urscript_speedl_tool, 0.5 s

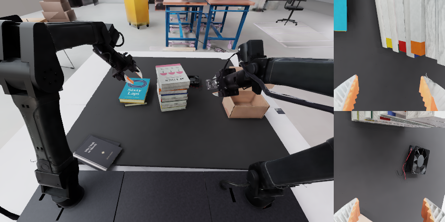R 204 343 501, -30 68 67, -15 -72 67, 49. L -138 342 560, 54 81 21, 83 -56 0, 48. Camera 539, 0 70 72, 100 0 0

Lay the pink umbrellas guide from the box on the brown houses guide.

halt
